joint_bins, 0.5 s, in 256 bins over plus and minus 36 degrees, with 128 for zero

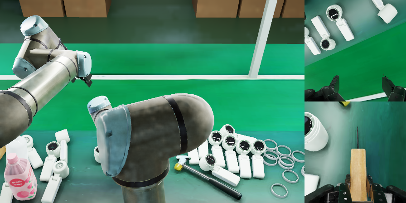R joints 111 -75 114 -114 -103 -75, 382 6 47, -17 -30 -94, -97 -10 21, 30. L joints 82 -83 96 -125 -105 16, 623 194 297, 32 -30 -90, 47 87 -12, 78. Camera -336 -81 962, 78 0 -62, 0 -100 0

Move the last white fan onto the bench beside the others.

154 131 144 98 98 166 0 128 128 128 128 128 128 226
